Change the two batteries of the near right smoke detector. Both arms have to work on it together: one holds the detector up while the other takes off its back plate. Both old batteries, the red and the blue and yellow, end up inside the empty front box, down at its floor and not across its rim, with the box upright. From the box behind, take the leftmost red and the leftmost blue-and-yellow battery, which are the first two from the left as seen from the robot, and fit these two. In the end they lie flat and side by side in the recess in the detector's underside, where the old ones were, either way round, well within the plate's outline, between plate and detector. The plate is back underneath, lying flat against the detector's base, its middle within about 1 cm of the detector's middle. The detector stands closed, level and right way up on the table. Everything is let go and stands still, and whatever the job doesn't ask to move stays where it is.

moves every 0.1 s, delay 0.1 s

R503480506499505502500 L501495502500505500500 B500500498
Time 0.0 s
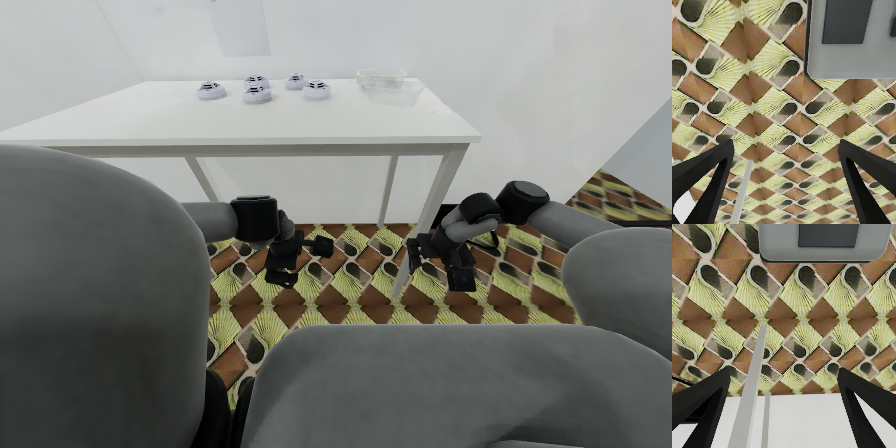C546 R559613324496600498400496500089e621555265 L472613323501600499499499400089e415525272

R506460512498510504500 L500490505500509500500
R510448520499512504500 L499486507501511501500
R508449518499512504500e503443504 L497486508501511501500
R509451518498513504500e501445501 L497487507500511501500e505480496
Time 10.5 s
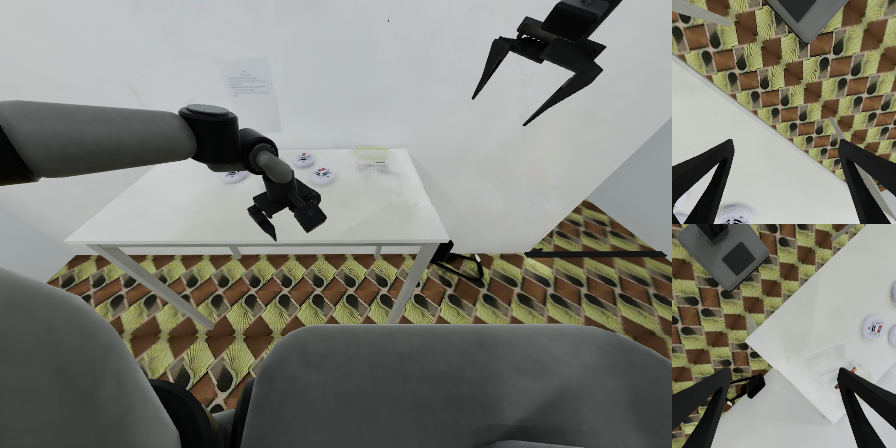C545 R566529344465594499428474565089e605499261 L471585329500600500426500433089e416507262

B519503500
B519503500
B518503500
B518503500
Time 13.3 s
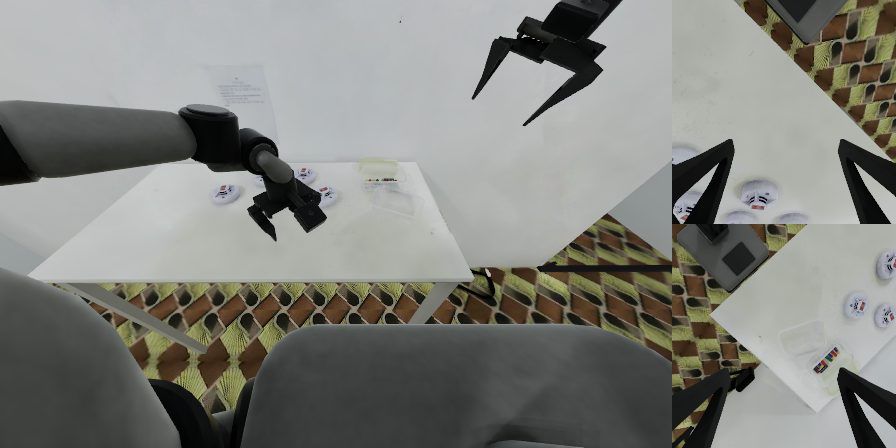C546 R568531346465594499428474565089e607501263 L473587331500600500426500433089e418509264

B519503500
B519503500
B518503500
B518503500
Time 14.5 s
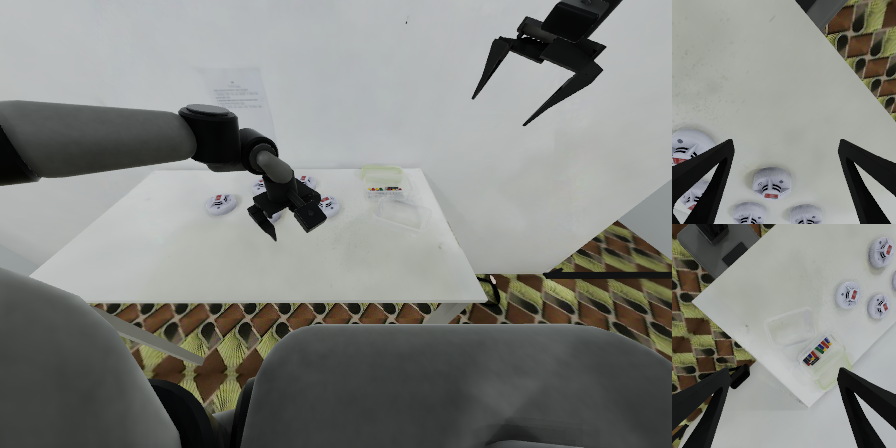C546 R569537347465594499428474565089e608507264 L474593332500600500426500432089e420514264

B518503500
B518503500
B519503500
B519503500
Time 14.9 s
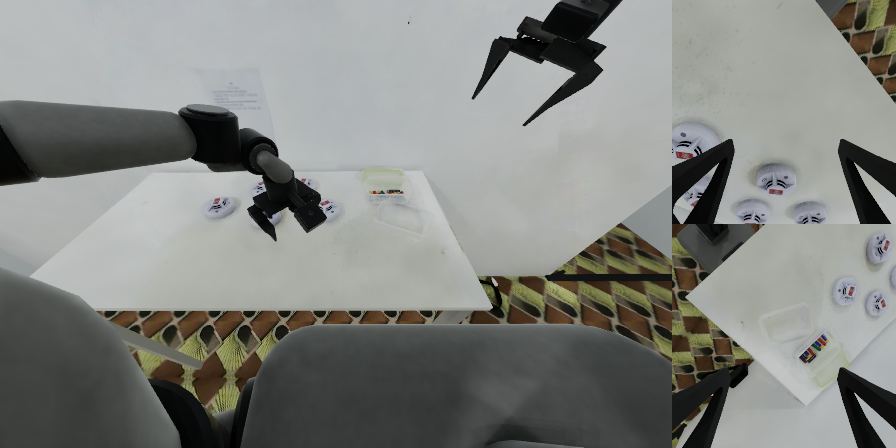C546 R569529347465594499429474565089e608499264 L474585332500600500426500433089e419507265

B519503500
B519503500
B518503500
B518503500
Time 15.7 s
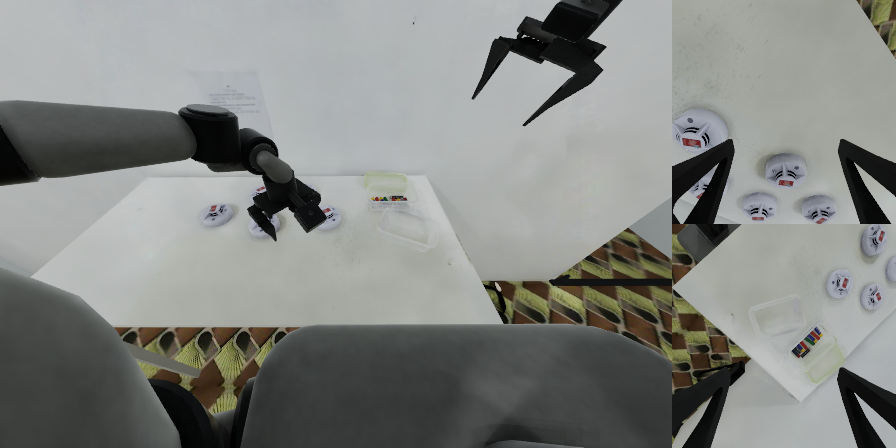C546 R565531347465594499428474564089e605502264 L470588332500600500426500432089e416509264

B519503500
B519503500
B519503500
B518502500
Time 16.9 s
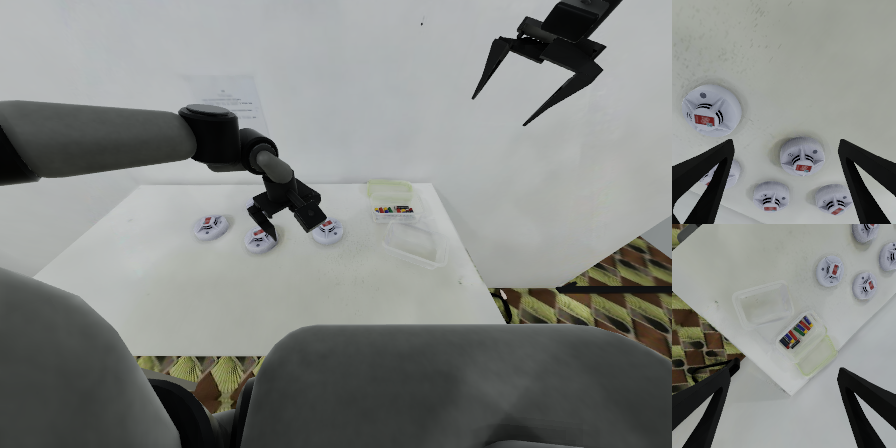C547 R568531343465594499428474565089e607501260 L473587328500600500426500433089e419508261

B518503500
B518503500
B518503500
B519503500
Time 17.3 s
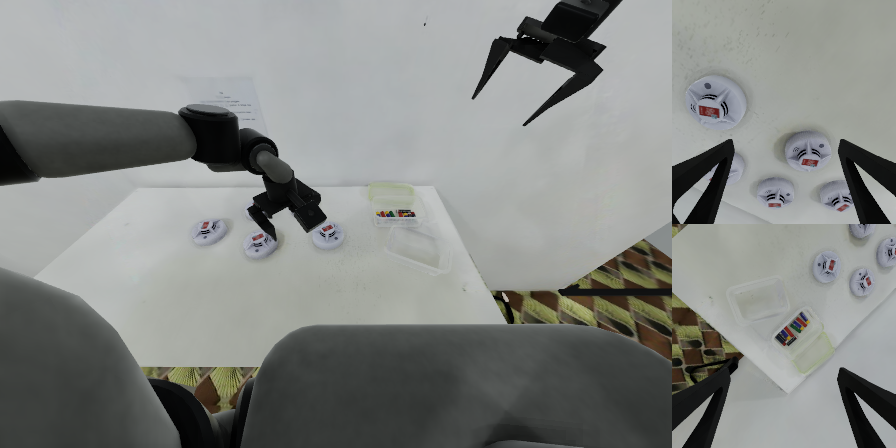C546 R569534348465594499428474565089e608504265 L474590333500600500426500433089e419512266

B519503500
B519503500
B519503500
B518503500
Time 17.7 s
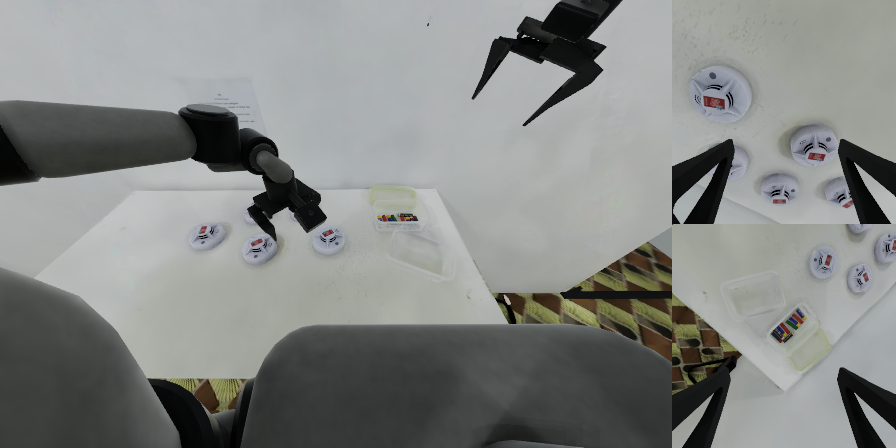C546 R571529347465594499428474564089e610500264 L476585332500600500426500432089e421507264

B513502500
B508502500
hold
hold
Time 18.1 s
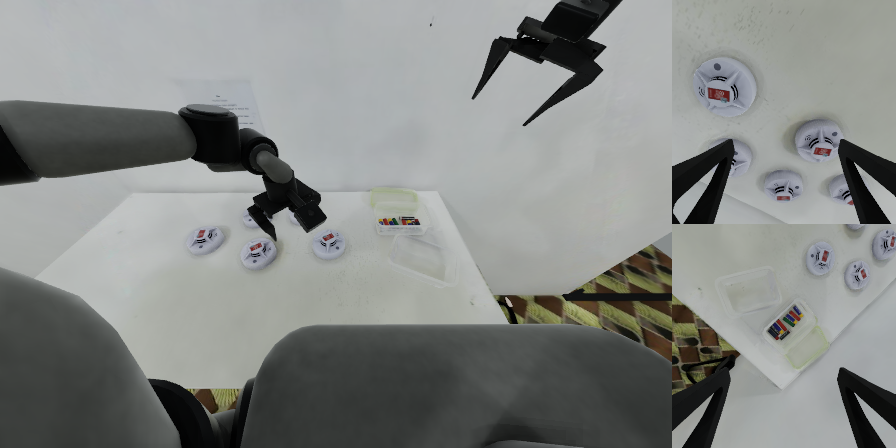C546 R569531346465594500430474567089e606502261 L474587333500600500424500435089e417509267

hold
hold
L511508509500500500474
L522516517500500500474
L530521520500500500487
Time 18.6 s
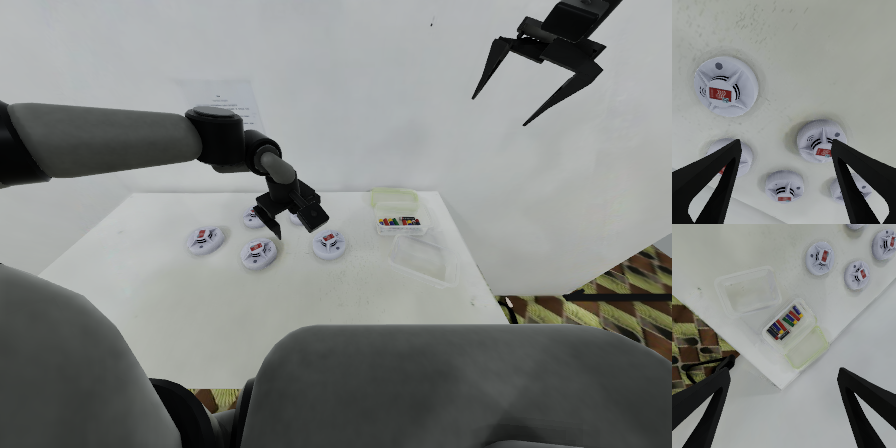C546 R568531345465594499428474564089e608501262 L476589331500600500427500432069e420510265

L530520520
L530519521
L530519521
L525519517
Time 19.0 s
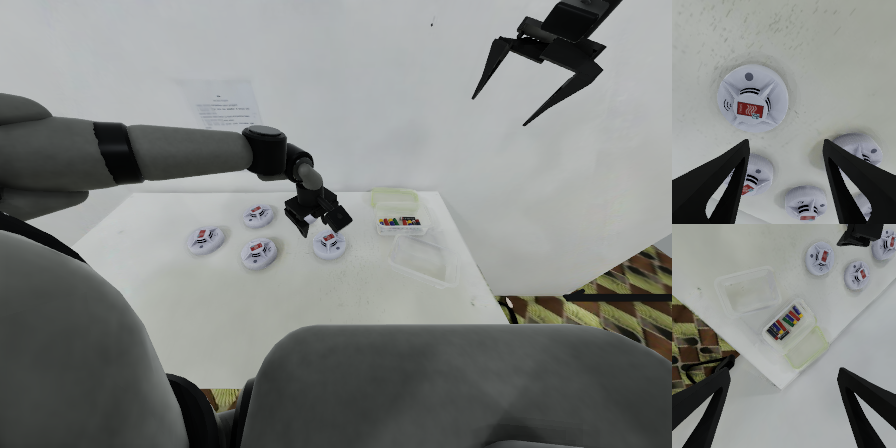C546 R568531345465594499428474564089e608501262 L487598338499600499427499432063e425517278

L520519513500499499500
L510517508
L505515505
L501511502
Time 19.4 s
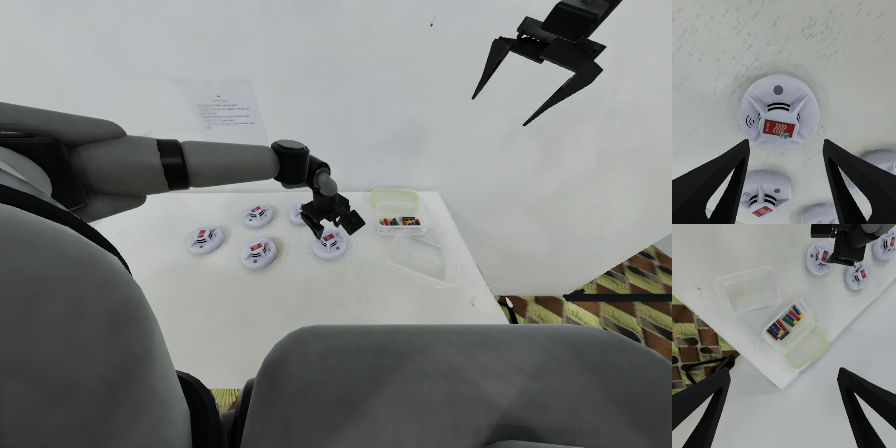C546 R568531345465594499428474564089e608501262 L493605343499600499427499431063e429523286

L500508502
L500504500
hold
hold
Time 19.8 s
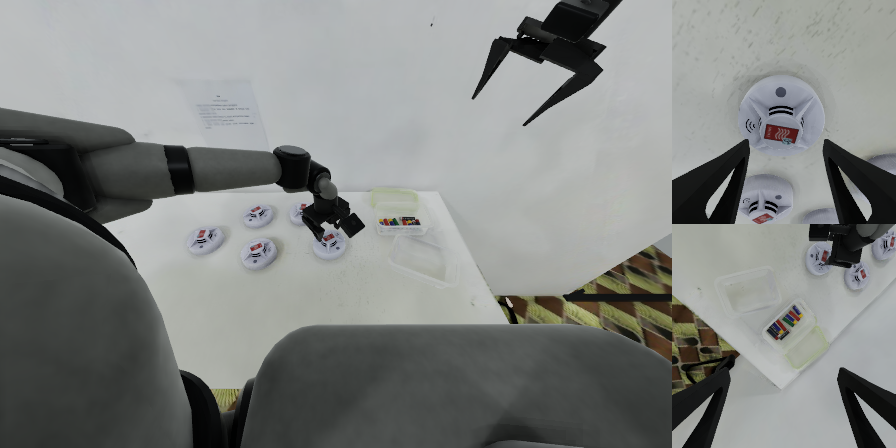C546 R568531345465594499428474564089e608501262 L493608343500600499427499431063e429525287

hold
L502506503
L503512504
L502517502
L501518499
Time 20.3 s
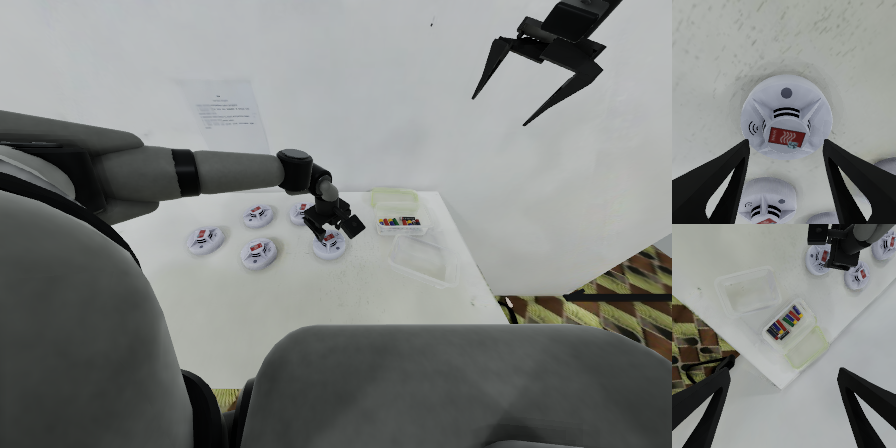C546 R568531345465594499428474564089e608501262 L494611344500600500427500431063e430526288

L500513500
L500509500
L500504501
hold
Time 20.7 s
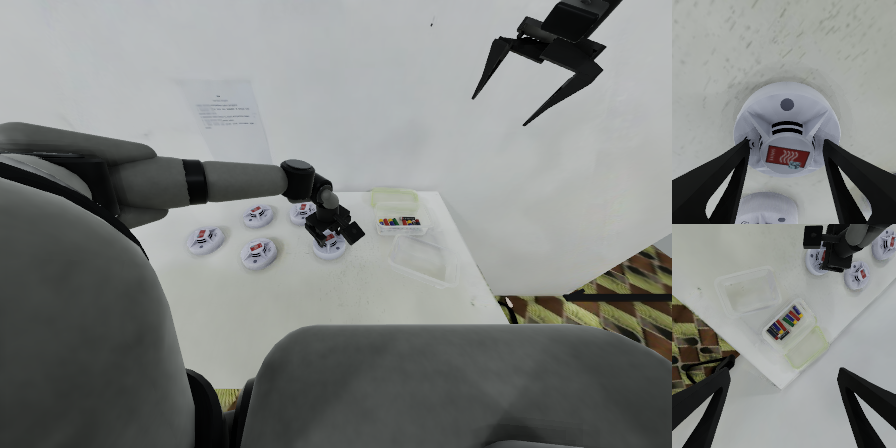C546 R568531345465594499428474564089e608501262 L494615344500600500427500431063e430529289

L500500500501500500460
L500500500501500500460
L499499500500500500460
L499499500500499500460
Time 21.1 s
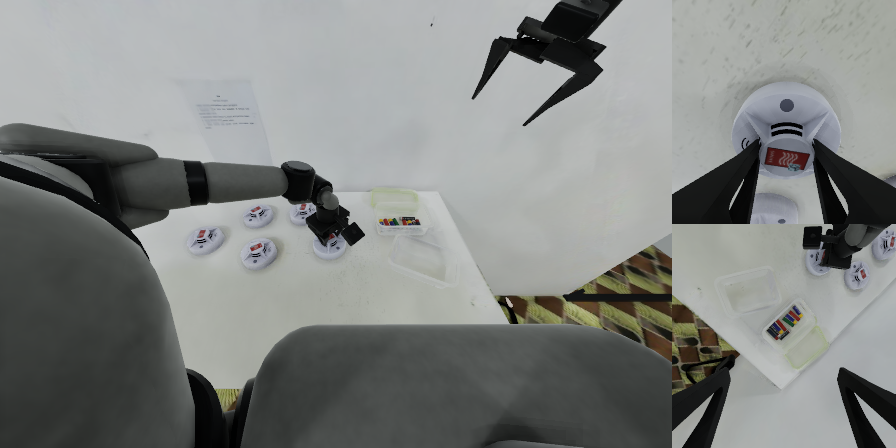C546 R568531345465594499428474564089e608501262 L494616344500600500428500431043e430529289

L500499499500500500460
L500499500500500500460
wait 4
L501487500
L501475500
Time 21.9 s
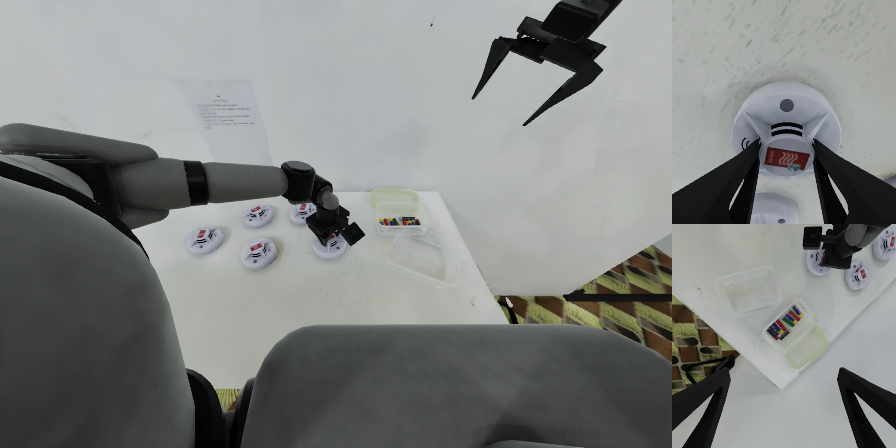C546 R568531345465594499428474564089e608501262 L494616344500600500428500431043e430528289

L506460499
Re495493499 L510451500
Re494492499 L518458492496498496490
R499496500 L522470482489497492490
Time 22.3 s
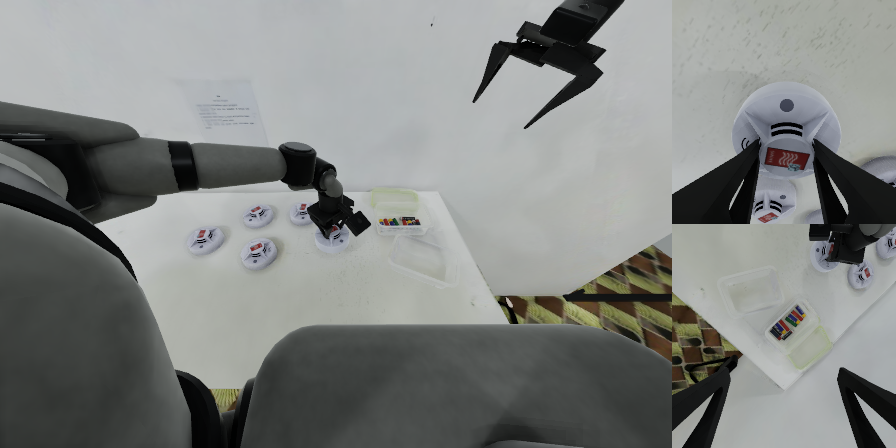C546 R570532344466594498428476566089e607500261 L497604342501600498428500431043e430524288

R496494500 L523486471483496488490
L525495466480496485490
L526496463478496484490
L526490465478496483490
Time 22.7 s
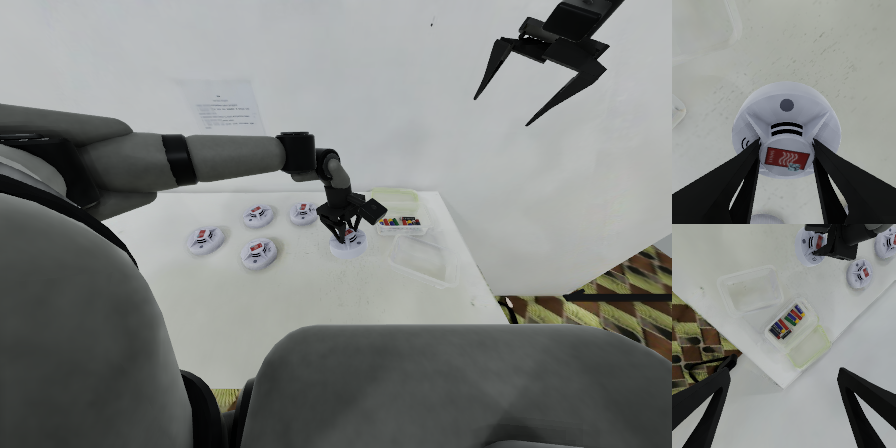C546 R569531344466594499428475565089e607500261 L507599330520595475432495427043e429525287

L527483468479496483490
Re494493500 L525482470479496483490
Re493492500 L523478473478497483490
R500497501 L521474476479497482490
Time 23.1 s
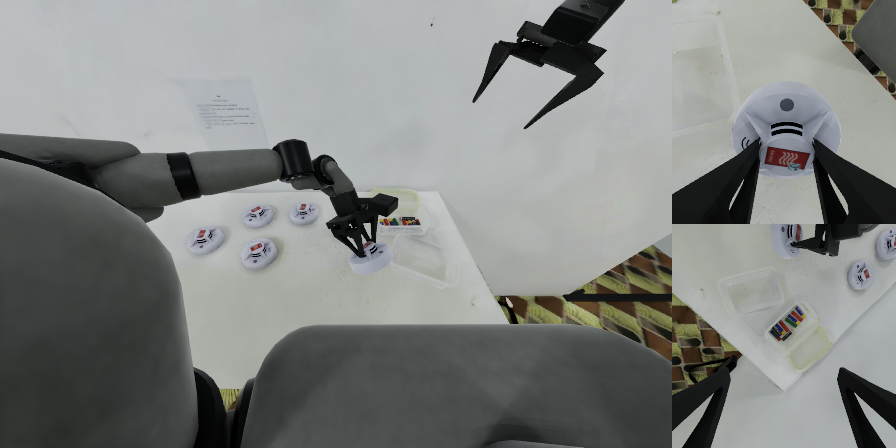C546 R569532344466594498428476565089e606499261 L518593317543575450435487425043e427531287

R499496501 L520470480479496482490
L518470481479496482490
L515467486480497482490
L512464490480496482490
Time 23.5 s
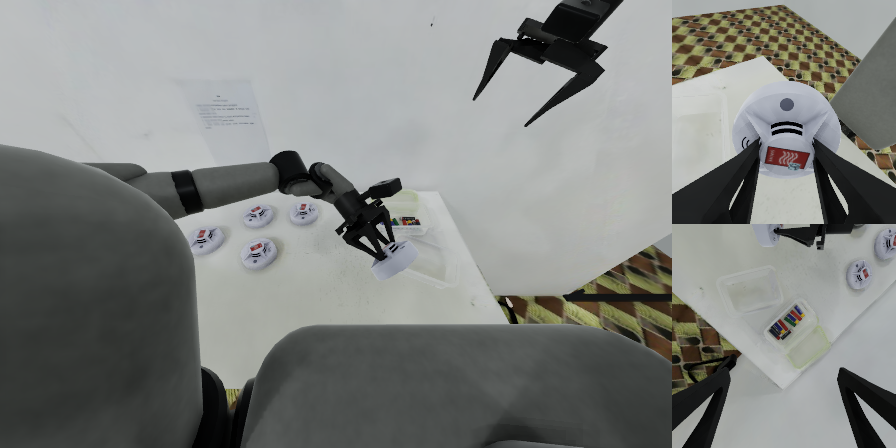C546 R569531344466594499428475565089e605498261 L526582308561544434435480426043e425538287

L508463494480496481490
Re494494500 L506463496481496481490
Re493493500 L502464500481496481490
R499497500 L498463504481495481490
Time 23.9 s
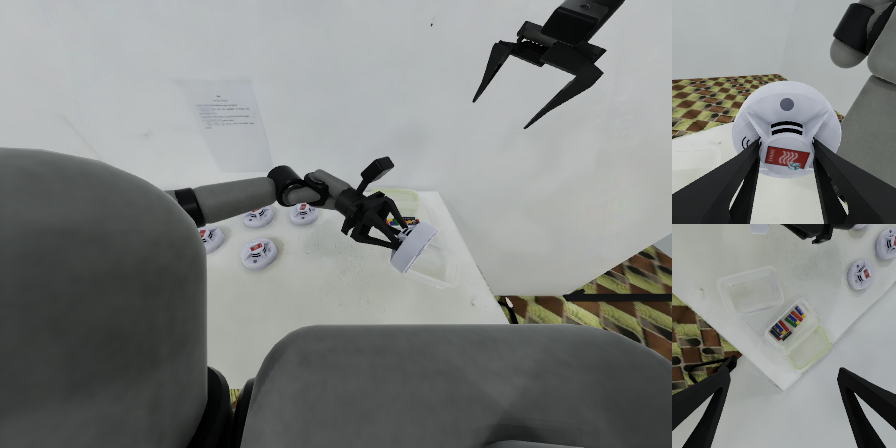C546 R569532344466594498428476565089e604497261 L530568306573507432435476428043e424544285

R475491496 L494465508481495481490
R454489493 L491466510481495480490
R441487490 L487468515481495480490
R441488490 L483470517482494480490
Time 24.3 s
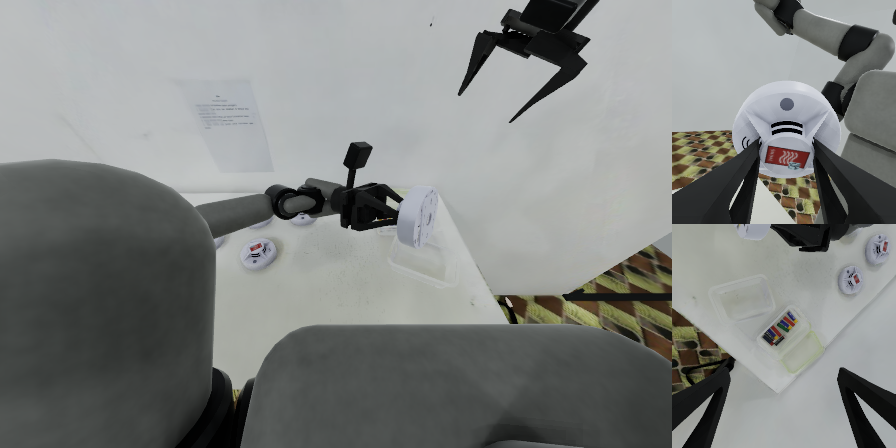C546 R558528343465594499429474565089e602494260 L528555309574468441433473431043e422550282

R444490490 L479474521482493480490
R445490490 L476477522482494480490
R444490490 L472481525482494480490
R443490490499499498500 L469483526483493480490e497521487
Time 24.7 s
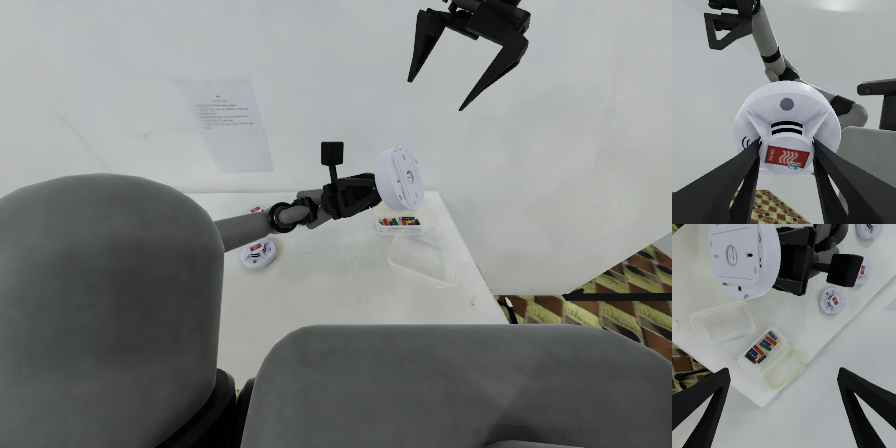C546 R535522340465594500429474565089e596490262 L520546318565435461432472433043e421556279

R446496492 L464489528483492480490e497523485
R449501493 L462496527482493480490
R458511495 L459502527482493480490
R465516497 L458501529483492480490
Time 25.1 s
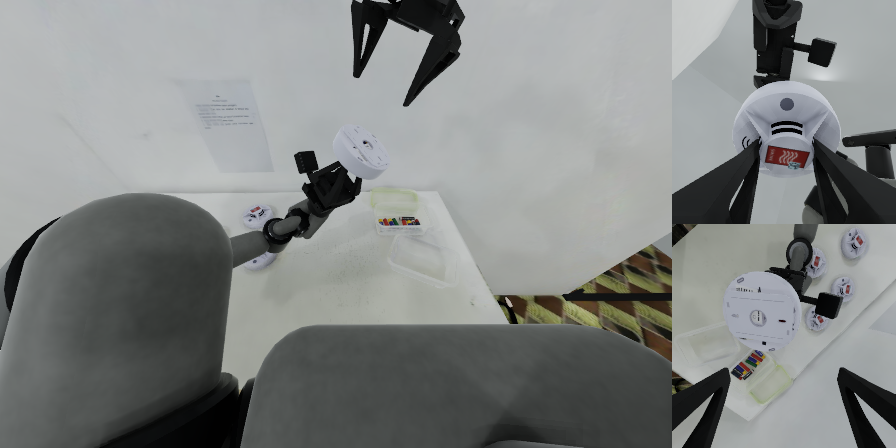C546 R514521337466594499428474564089e588486267 L506543330547412488431473432043e420564273

R474520498 L474500517491494489490e500518487
R482523499 L491498504498497497490e501517490
R490523500 L500498498
R495521501 L500498498
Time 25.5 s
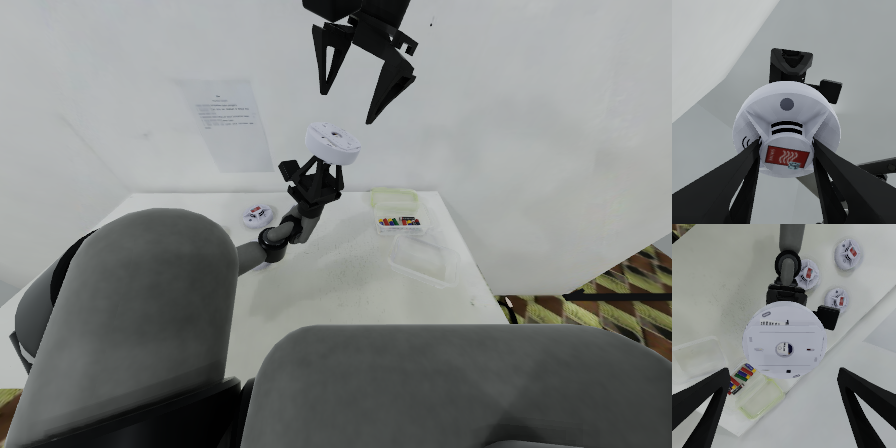C546 R503527336465594499427473563089e584486271 L497544336535406502433474431043e420569269

R499518502 L499496499
R501514502 L499496499e504512496
R502510502 L499496499e504512496
R504509502
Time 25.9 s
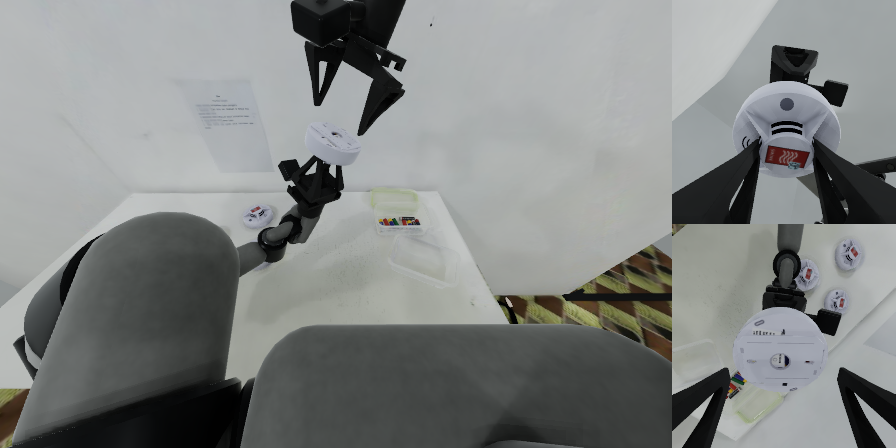C546 R500530335465594499427473563089e583486272 L497543336535406501433474430043e420571268

R504507502
R504507502 L499498501
R504507502 L499498501
R504507502 L499498500
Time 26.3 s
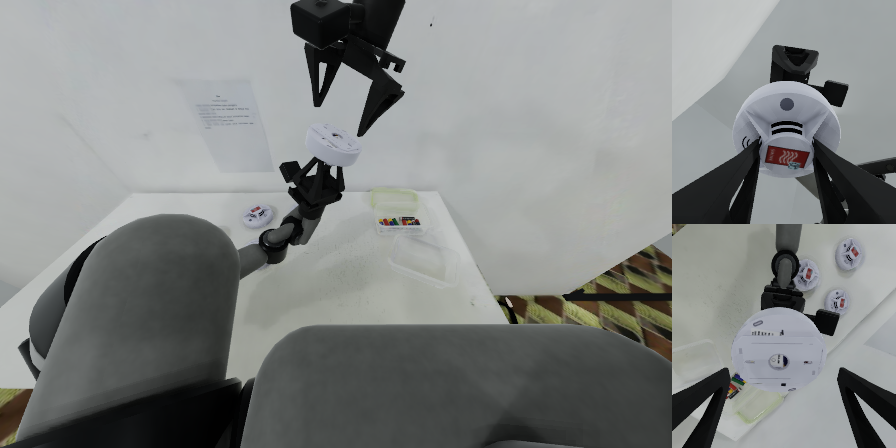C546 R501531335465594499427474563089e583486272 L497543335535406501432474431043e420572268

R503503502
hold
hold
hold
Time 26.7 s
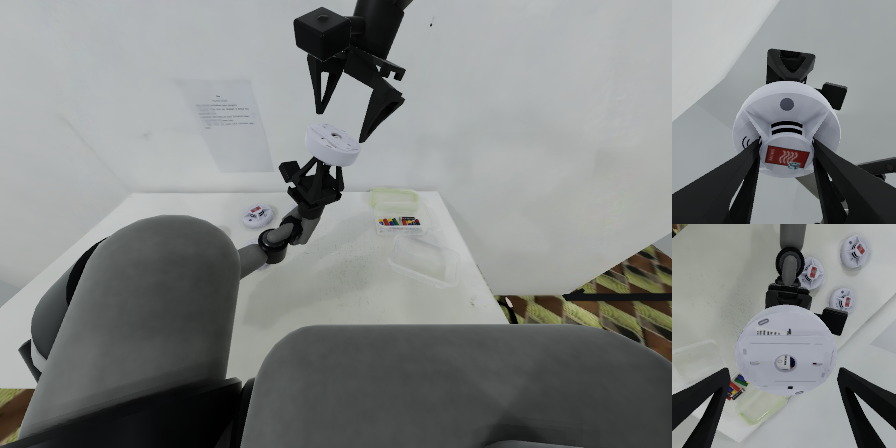C546 R501533335466594498427475564089e583486272 L497543335535406501433474431043e420573267

hold
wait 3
R499502501
R498505503
R497508502
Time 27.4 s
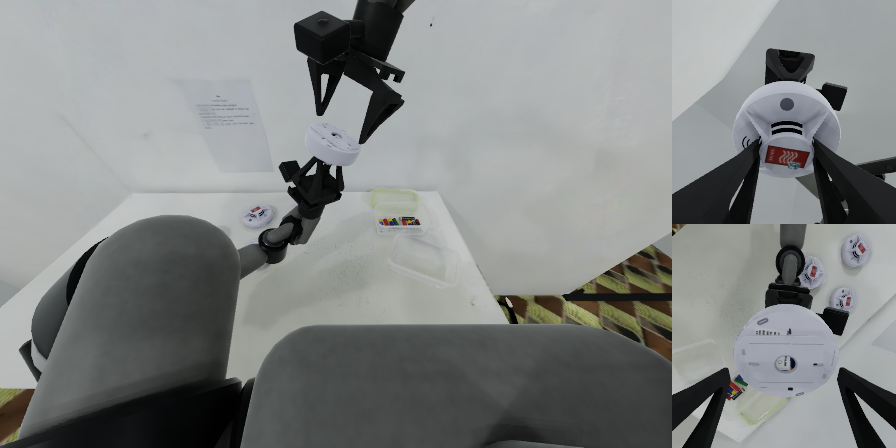C546 R501534336466594498427475564089e583486272 L497543335535406501433474431043e420573267

R497508501
R498507500
R498507500
R498507499
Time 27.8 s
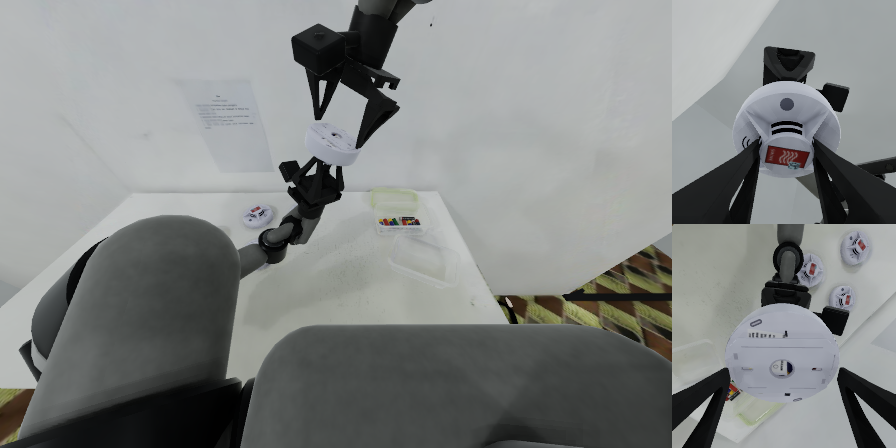C546 R500536337466594500428474564089e582486273 L497543335535406501433474431043e420573267

R499507497
R499505497499500500479
R499503498499500500479
R499501498499500500489 L501498500
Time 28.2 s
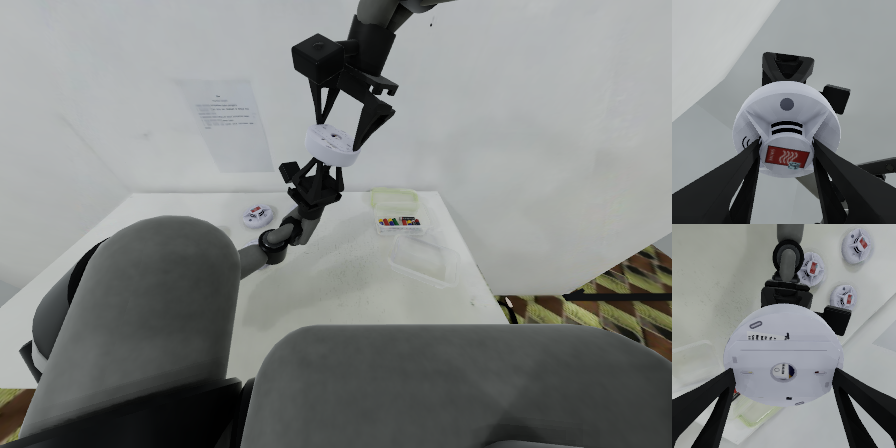C546 R500537337467594500428475564078e582486273 L497544335535406502433474431043e420573267

R499501498499500500492 L501498500
R499501498499499500492 L501498500
R499501498499500500492 L501498500
R499501498 L501498500
L501498500
L501498500
L500498500
L500498500
hold
hold
L500498500
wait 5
R501494499
R503488499
R504485500
R504483499
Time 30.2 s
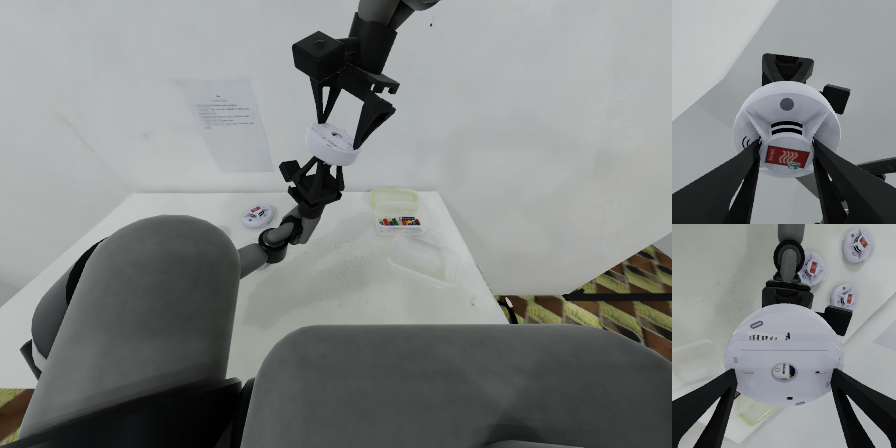C546 R500537336467594500428475564077e582486273 L497543335535406501432474431043e421573268

R506479500 L499503501
R508474501 L499504502
R506478502 L499504502
R504484502 L498503502
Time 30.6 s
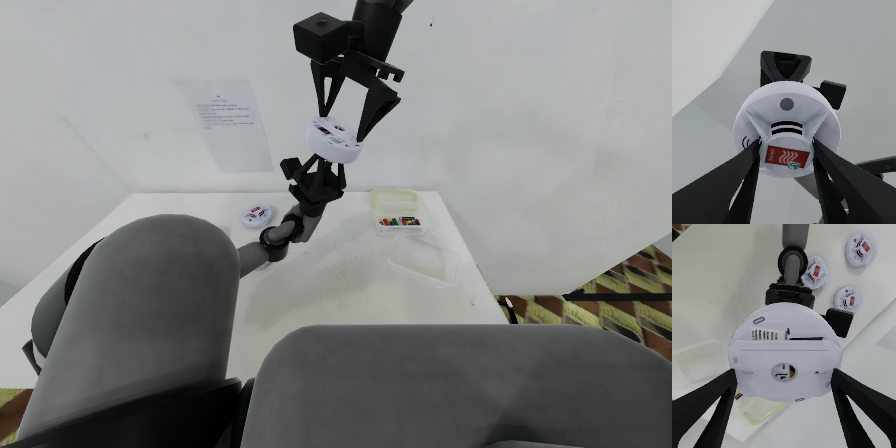C546 R502532336467594498428477565077e582486272 L498542335534406500432476431043e421573268

R502494499
R501495499
R501495499
R502496500
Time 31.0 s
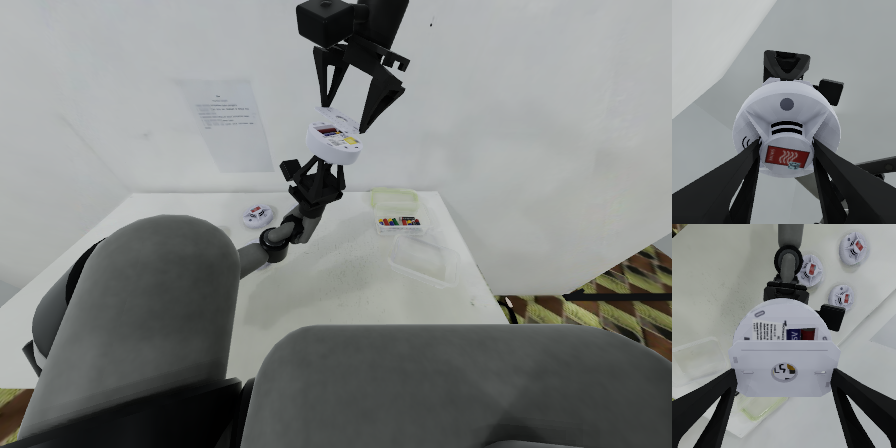C546 R502530336467594498428476565077e583486271 L498543335534406500432475431043e421573268

R501496500
R500497500
R500498500
R500498500
R500498500
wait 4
R514490501
R529481502
